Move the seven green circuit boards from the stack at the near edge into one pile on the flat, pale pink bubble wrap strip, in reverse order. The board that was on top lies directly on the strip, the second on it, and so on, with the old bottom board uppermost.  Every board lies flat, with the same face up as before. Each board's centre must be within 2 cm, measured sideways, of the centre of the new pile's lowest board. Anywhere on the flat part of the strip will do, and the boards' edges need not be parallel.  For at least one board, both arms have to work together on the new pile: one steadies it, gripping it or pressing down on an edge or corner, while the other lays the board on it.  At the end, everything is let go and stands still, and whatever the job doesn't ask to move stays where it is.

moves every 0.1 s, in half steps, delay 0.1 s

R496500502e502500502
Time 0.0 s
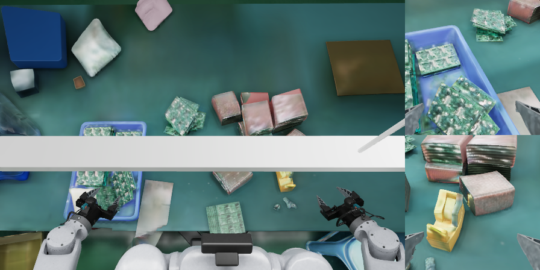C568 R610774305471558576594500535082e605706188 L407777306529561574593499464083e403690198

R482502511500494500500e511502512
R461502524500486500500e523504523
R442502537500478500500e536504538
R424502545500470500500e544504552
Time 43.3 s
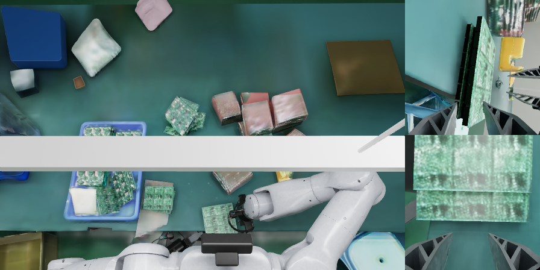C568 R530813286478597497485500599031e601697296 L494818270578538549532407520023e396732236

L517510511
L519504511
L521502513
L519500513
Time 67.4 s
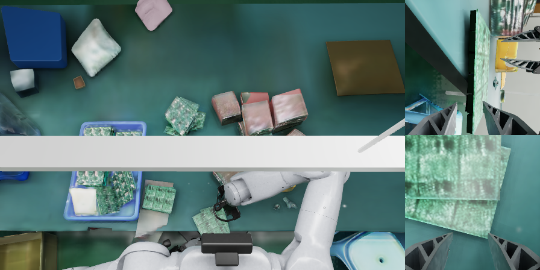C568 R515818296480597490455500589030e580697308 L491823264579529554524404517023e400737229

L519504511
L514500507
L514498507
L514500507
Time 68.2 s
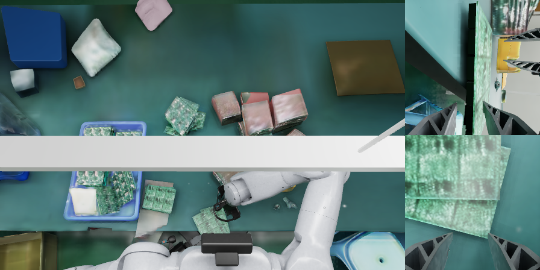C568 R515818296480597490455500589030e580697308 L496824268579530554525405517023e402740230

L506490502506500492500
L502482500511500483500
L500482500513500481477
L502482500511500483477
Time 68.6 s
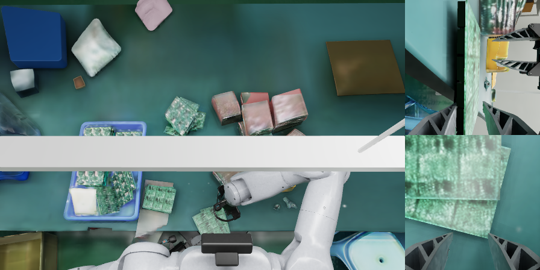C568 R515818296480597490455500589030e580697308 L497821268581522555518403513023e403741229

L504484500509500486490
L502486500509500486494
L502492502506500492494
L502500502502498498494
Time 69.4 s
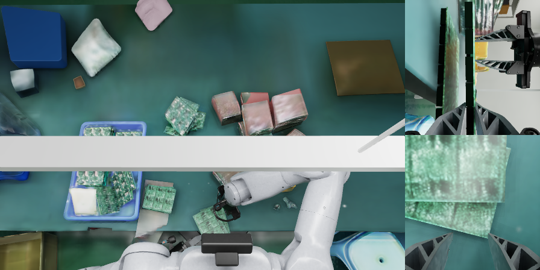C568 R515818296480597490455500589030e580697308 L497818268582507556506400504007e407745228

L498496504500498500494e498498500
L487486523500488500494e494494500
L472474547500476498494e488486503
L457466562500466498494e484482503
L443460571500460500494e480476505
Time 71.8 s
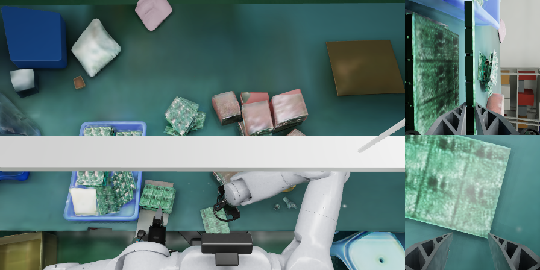C568 R515818296480597490455500589030e580697308 L452805297503534594506406533007e395728232

L502514500e509508478
L502514500e509508474
L494518498484498499518
L496520496470498497518
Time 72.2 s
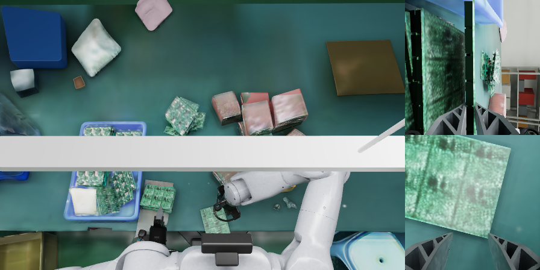C568 R515818296480597490455500589030e580697308 L453808297504533594506406533007e396730229

L498512500468498495513
L500512502470498493500
L500508504484500497500e494484498
L502504506e501500484
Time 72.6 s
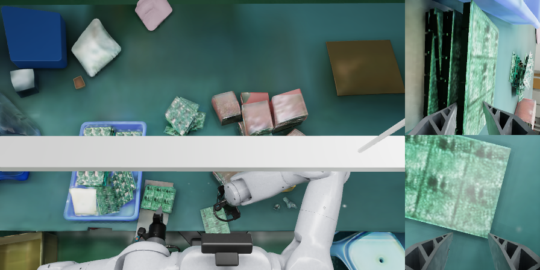C568 R515818296480597490455500589030e580697308 L452812296504555583503417555023e393724233

L500504492
L497502484
L499500482
L499502480
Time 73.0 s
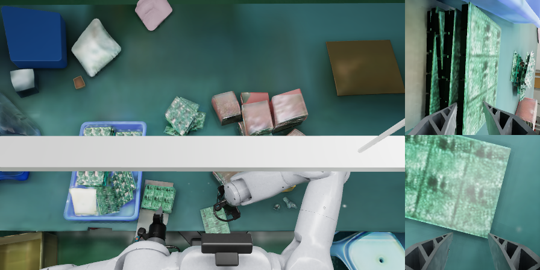C568 R515818296480597490455500589030e580697308 L452813295504556583503417556023e393724231

L499502480
L499502478e503496478
L497496480e501492478
L497492480
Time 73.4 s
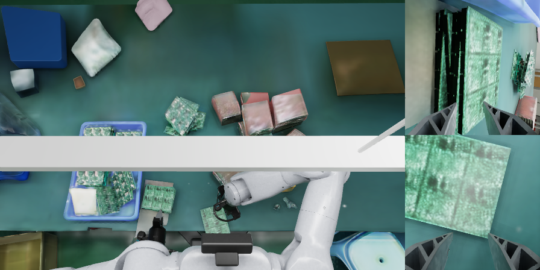C568 R515818296480597490455500589030e580697308 L452812292504556583503417555023e393723229

L499486486
L500482490
L500480494
L500482494
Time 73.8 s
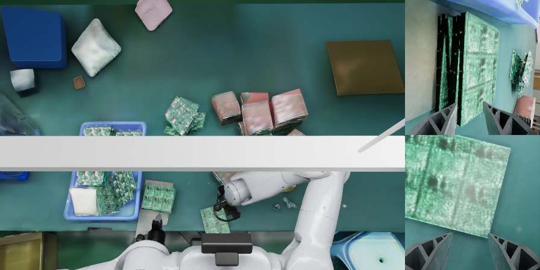C568 R515818296480597490455500589030e580697308 L452809289504556583503417556023e392720228

L498480494
L498480492e498482490
L500488496e499490488
L500498496
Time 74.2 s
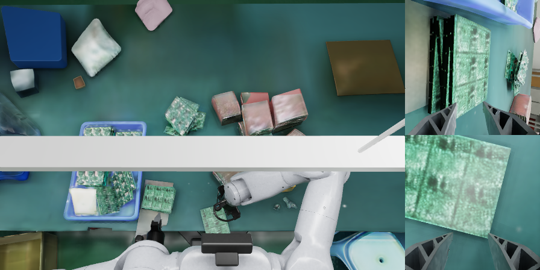C568 R515818296480597490455500589030e580697308 L452805288504556583503417555023e392717228

hold
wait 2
L504504500502502500500e502504498
L516510497506510498500e504514498
L536520494512520497500e508526498
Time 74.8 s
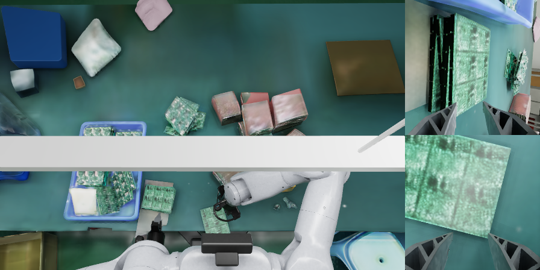C568 R515818296480597490455500589030e580697308 L452805288504555583503417555023e392717227

L557528487516530495500e514540499
L581536476518540493500e518550505
L596540464518548493500e521556513
L610540449518556491500e523558521
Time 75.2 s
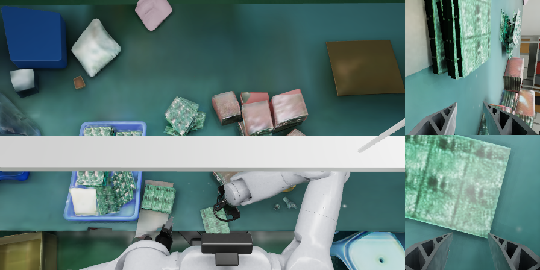C568 R515818296480597490455500589030e580697308 L464810285525546586510411544023e394724227

L611540437518560491500e523556529
L601540427516560493500e523552533
L581536428512556495500e521542533
L557530439510544498500e515530529
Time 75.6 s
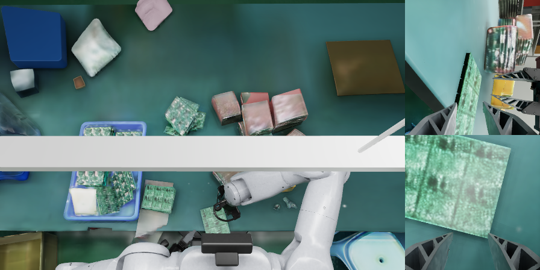C568 R515818296480597490455500589030e580697308 L489818270565532569520405525023e399736233

L530520465506526500500e511518520
L513508485502512500500e504508510
L502504498
hold
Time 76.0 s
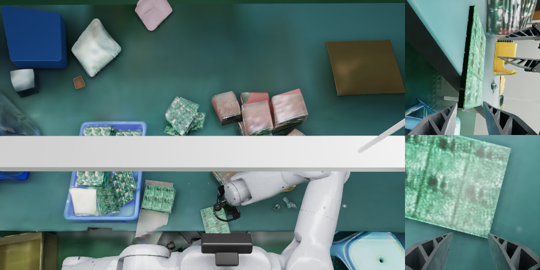C568 R515818296480597490455500589030e580697308 L495821264576529558523404518023e401740236

hold
hold
hold
R498492498498498502470 L504508502
R496484498498498504470 L508516508
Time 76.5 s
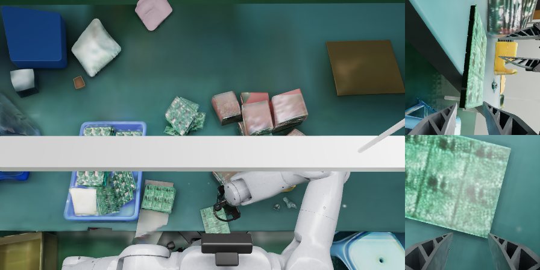C568 R515817295480597489455500589023e580696307 L495822264576529558523404518023e401740236

R494478498498498504484 L511518512
R492478496498498504500 L511516514
R490478498498498506500 L513510517
R492478496498498506500 L517504519
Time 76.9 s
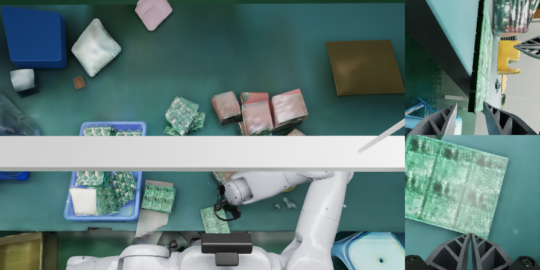C568 R514814295478597488454500589000e581694307 L497825265576529557523404518023e403743237

R494478498498498504500 L517500519
R494480498498498504500 L519500517
R494486500 L513498511
R496490498498498502500 L508498510
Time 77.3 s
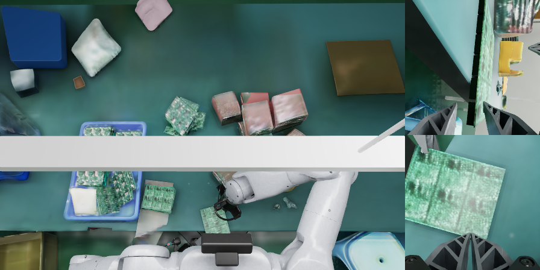C568 R513810294475596486453500588000e583692306 L501826268576530558524404518023e405744237

R496490498 L509498512
R494488500498500504500 L508488510506500492500
R494488498 L504480506511500483500
R494484496498498504500 L498482502511498487477
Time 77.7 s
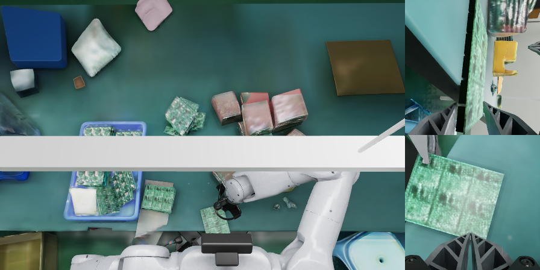C568 R512808294474595485452500588000e583690306 L502824269578524558519403515023e406745238

R492480496 L498484500508498492477
R494484498500498504500 L500486502504500496490
R496492498 L496496502500500500494
R498496500 L498494502500500500494
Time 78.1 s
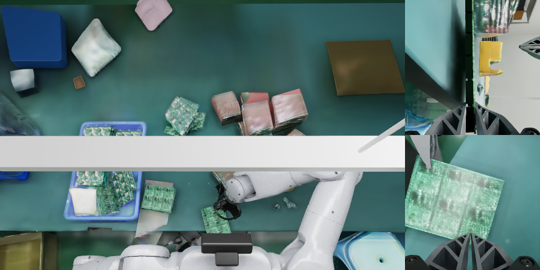C568 R511805293472595484451500587000e584689305 L503820269579517559514401510007e407746237

R498496500 L498494502500500502494
R498494498 L498492502
R498494498 L498492502
R498492498498498502500 L500490502
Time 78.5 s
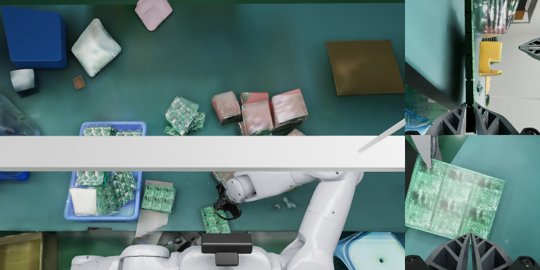C568 R511805293471595484451500587000e585688305 L502819269578518559514402510007e406745237

R496490498 L500486500
R496494500 L500490500
L498496500
hold
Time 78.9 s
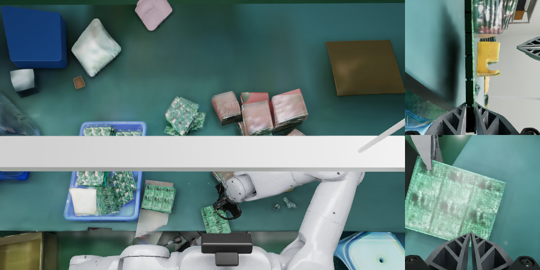C568 R511803293471594483451500587000e585688305 L502818269578518559514402510007e404744237

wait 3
L488498505e494494504
L455496516500500504494e477472513
L409490534498498510494e457444526
L370480550499494514494e445416532
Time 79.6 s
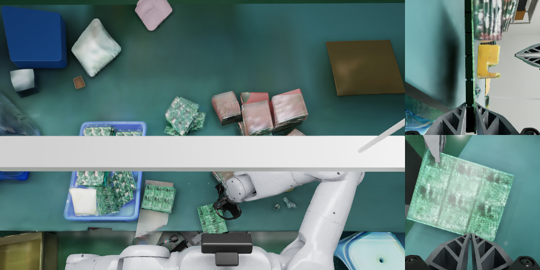C568 R511803293471594483451500587000e585688305 L496817272578519560516402511007e401740239

L349466561501492516494e443396531
L339452563503488518494e449382522
L341440563503484518494e458380510
L360436554503482516494e472388499
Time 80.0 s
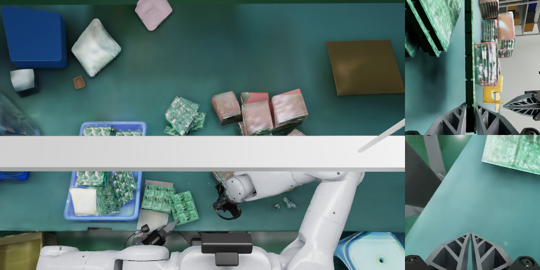C568 R511803293471594483451500587000e585688305 L466809283571527565525404513007e391721244

L390442543505482514494e484410493
L433462523502488508494e492444494
L472482509e498476498
L494494504
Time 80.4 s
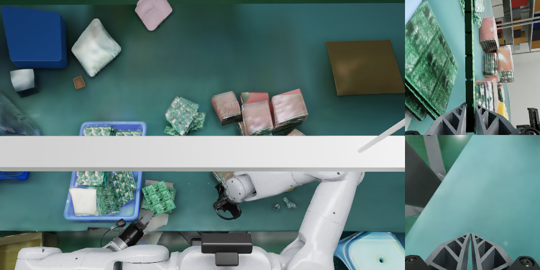C568 R511803293471594483451500587000e585688305 L447800290561532572531406514007e388705243

hold
hold
hold
R496502506e498502502
R483510523e482510509
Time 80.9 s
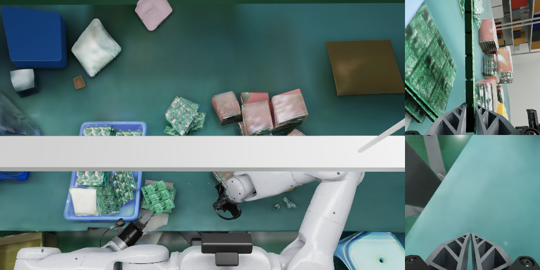C568 R511803293471594483451500587000e585688305 L447800291561531573531406514007e388704243

R460520544e463520518
R437524559498500502500e443530525
R413524564498500504500e427538525
R391522565498502508500e417546522
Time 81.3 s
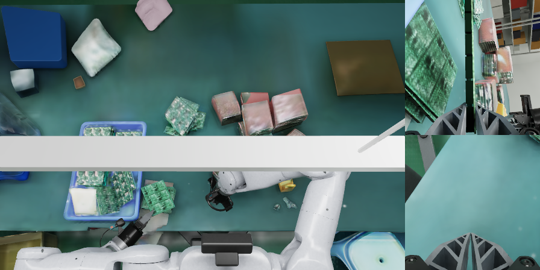C568 R502807302470594482451501587000e577692308 L447800291561531573531406514007e388704243

R374516554496502510500e413550518
R368508542495502512500e412552510
R367500528493502514500e416548504
R383496519493502514500e428540497
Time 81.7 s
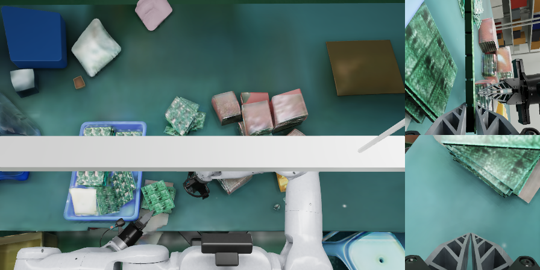C568 R477808313462590479453500588000e561701311 L447800291561531573531406514007e388704243

R408494510495502512500e444532494
R444496504498502508500e466520496
R476498501e486508499
R492500502
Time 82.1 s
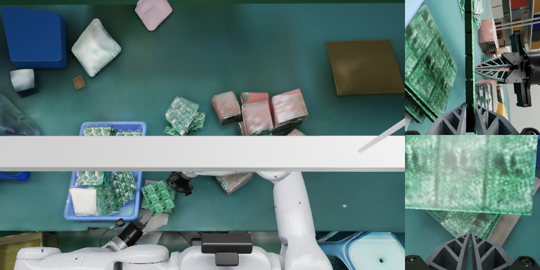C568 R462807314456587477454500589000e551707311 L447800291561531573531406514007e388704243

R498500504
hold
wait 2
R498510500
R498520498
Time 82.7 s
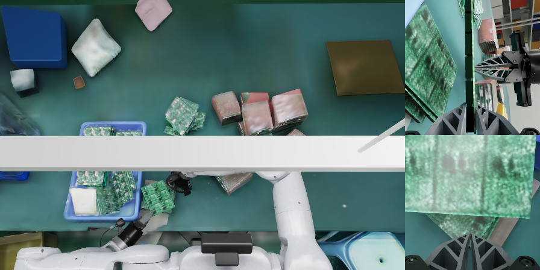C568 R461807315455587477454500589000e551707311 L447800291561531573531406514007e388704243

R500524494
R500524494
R500524498
R500524498
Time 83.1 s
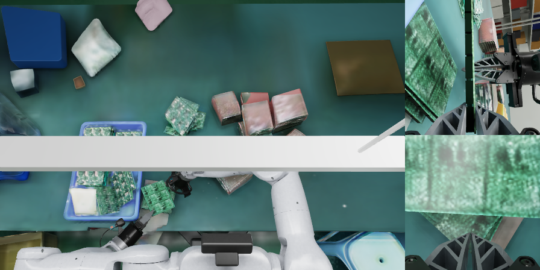C568 R461811314455586477454500589000e550710310 L447800291561531573531406514007e388704243

R500518500 L500508500
R500512500 L500516500
R500508500 L502520500
R502508498 L502520498
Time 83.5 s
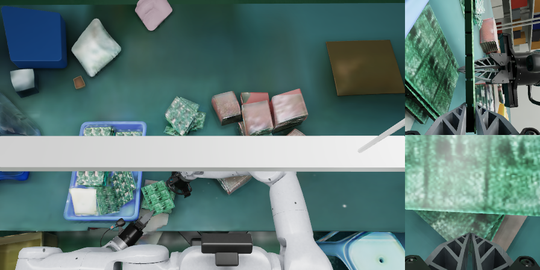C568 R460814314455586477454500589000e549712310 L447801291561531573531406514007e388706243

R502506498 L502520498
R502506498 L500520498
R502504498 L500518498
R502504498 L500516498
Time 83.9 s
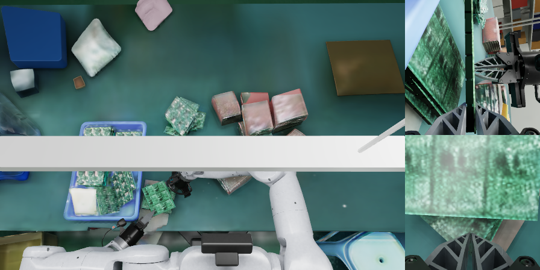C568 R461815314455586477454500589000e548712310 L447805291561531573531406514007e388709244

R502504498 L500514498488498503518
R502504498 L500514498476498507518
R502504498 L498508502474496507513
L498506504476496507500
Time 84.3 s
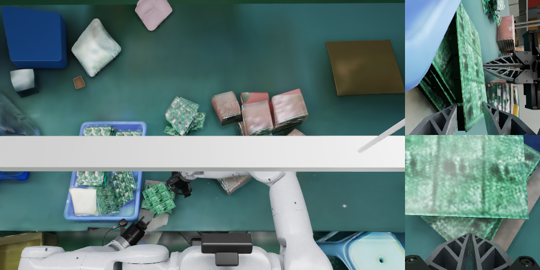C568 R461815314455586477454499589000e548712310 L447809290560540570533409523022e388708244

L498506504476496507500
L498506506476496507500
L498504506488498503500
L500504506
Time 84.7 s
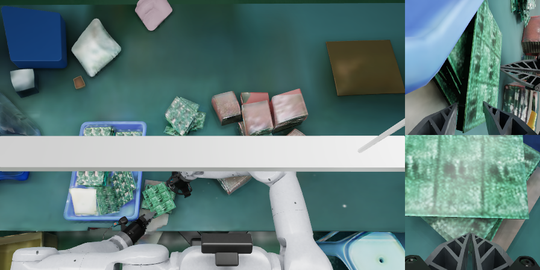C568 R461815314455586477454499589000e548712310 L446811290555556562537417542023e388701243

L494506498
L492502492
L487500487
L487502483
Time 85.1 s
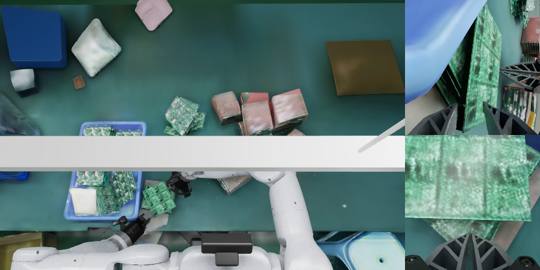C568 R461815314455586477454499589000e548712310 L445811290555555563536416541023e388701243

L485502483
L487502483
L487496483
L487490483
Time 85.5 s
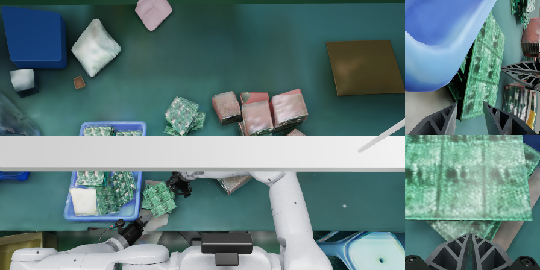C568 R461815314455586477454499589000e548712310 L443811288555555563536416541023e388700243

L491492488
R500496498 L496490492
R500490498 L498482494
R504482500 L498478492
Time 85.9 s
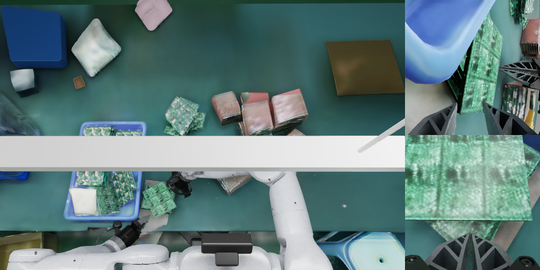C568 R461814314455586477454499589000e549712310 L441808286555555563537417541023e388697242

R506476504 L498478494
R508474508500500500520 L498478494
R508474508500500500520 L498476494
R508474506500500500524 L498476494
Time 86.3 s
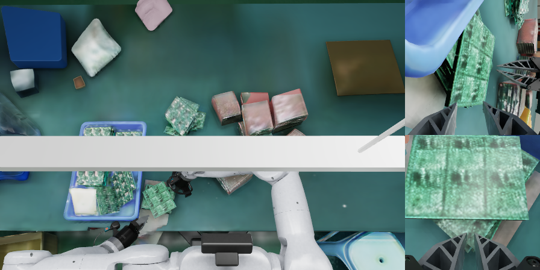C568 R461811314455587477454499589006e550709310 L441804285555555563537417541023e388693241

R508472506500502500512 L498478494
R504482506498502500506 L498488496
R502492506 L500496498
R500496504
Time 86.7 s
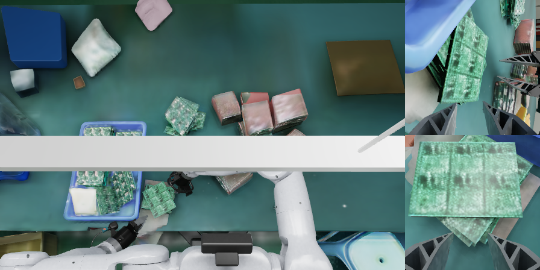C568 R463807315455586477454500589030e552707311 L440800285555555563537417542023e388689240

hold
hold
hold
hold
